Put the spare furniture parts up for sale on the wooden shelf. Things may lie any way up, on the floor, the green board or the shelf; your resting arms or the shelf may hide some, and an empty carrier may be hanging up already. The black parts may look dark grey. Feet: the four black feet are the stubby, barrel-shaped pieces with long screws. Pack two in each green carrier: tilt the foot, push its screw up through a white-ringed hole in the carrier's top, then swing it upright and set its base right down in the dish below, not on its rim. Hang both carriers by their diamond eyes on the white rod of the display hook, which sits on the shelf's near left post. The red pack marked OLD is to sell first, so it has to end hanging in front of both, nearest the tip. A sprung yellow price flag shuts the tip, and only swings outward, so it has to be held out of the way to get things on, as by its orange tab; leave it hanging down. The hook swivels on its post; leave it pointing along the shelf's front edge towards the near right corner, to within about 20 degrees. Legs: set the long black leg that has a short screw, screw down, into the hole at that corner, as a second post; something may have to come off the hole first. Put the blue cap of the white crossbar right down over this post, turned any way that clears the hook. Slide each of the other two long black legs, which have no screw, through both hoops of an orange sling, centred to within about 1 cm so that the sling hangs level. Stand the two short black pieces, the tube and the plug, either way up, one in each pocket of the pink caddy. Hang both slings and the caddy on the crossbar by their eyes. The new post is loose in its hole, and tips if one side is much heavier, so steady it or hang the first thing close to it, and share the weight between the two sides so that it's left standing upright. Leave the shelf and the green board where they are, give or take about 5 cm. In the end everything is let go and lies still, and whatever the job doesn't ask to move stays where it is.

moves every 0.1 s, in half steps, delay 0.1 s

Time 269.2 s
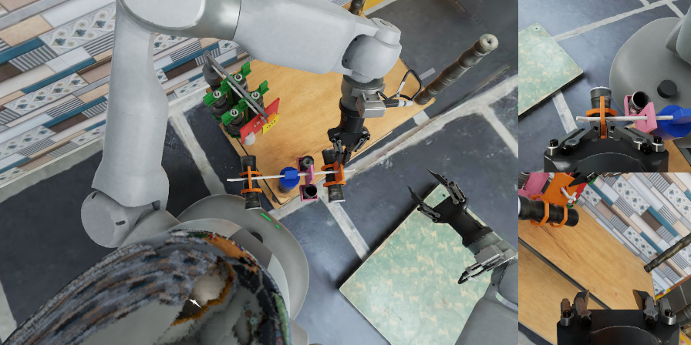C578 R605687288459539583552436556064e588665149 L552678291503587451400500493006e465581331

L485502497
L487506498
L489510499
L492508499e499490493
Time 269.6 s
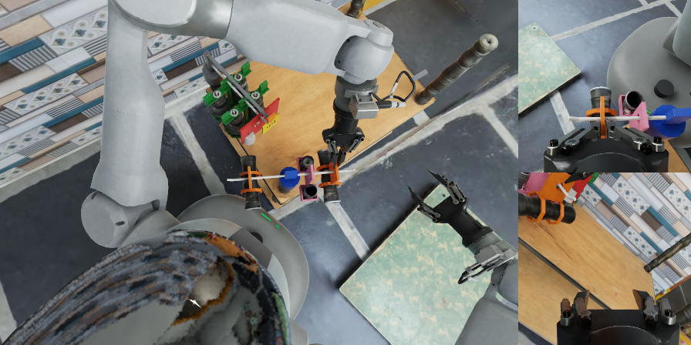C578 R605687288459539583552436556064e588665149 L550678291503587451400500493006e463580331

L496504498500500500516e501490492
L499502498500500500516
L497502497500500500513
hold
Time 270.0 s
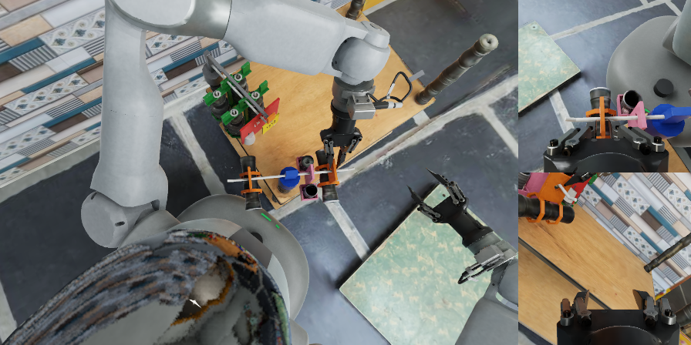C578 R605687288459539583552436556064e588665149 L549679291504587451400500493018e462579330

hold
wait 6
L501490504
L501482510
L501460523
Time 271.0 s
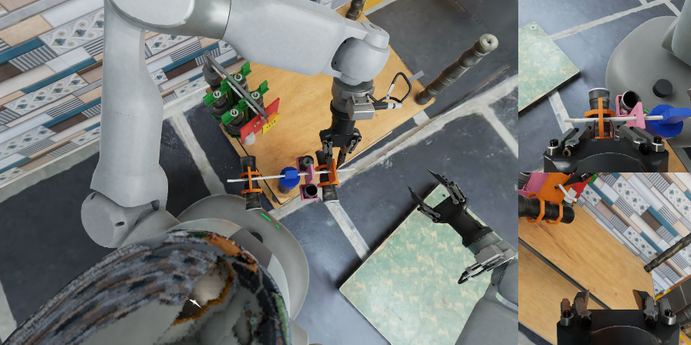C578 R605687288459539583552436556064e588665149 L548679291503587451400500493020e462579330

L500444531
L505440533
L503446531
L503462521e498480486
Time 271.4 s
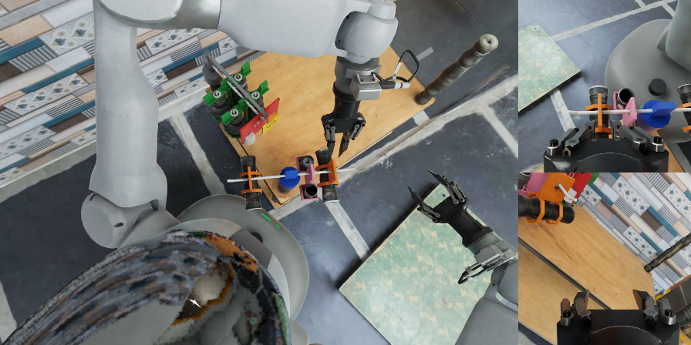C578 R605687288459539583552436556064e588665149 L548669297503587451400499493020e459577329

L505474515e503480485
L499490508
L501496504
hold
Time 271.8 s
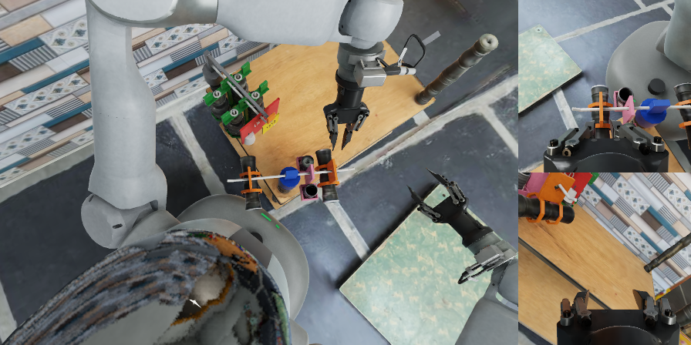C578 R605687288459539583552436556064e588665149 L548664299504587451400500493020e459574328

hold
hold
hold
hold
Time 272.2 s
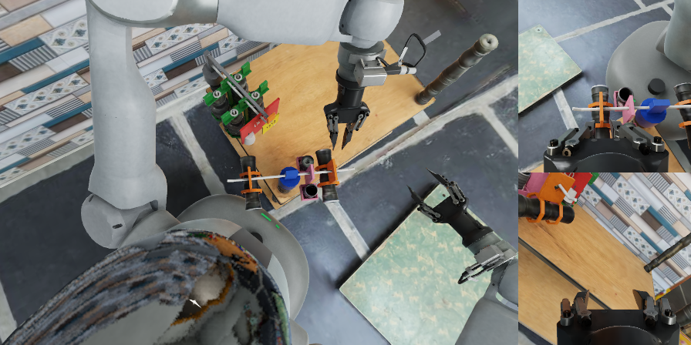C578 R605687288459539583552436556064e588665149 L548664299504587451400500493020e459574327

hold
hold
hold
hold
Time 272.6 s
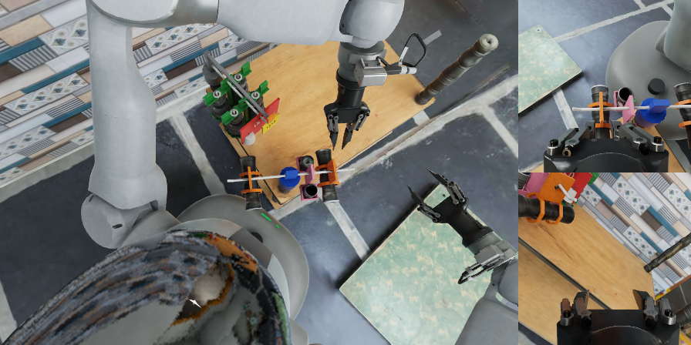C578 R605687288459539583552436556064e588665149 L548664299504587451400500493020e459574327

hold
hold
hold
hold
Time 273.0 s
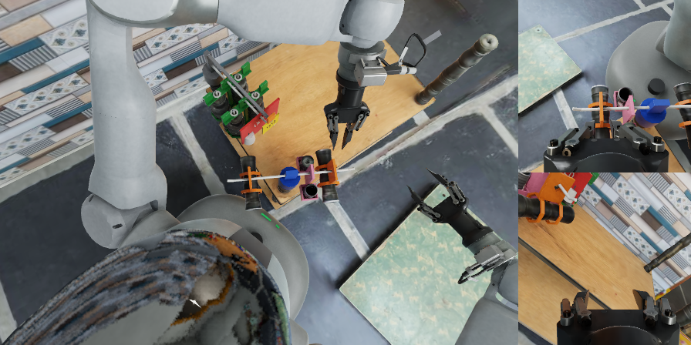C578 R605687288459539583552436556064e588665149 L548664299504587451400500493020e459574327

done
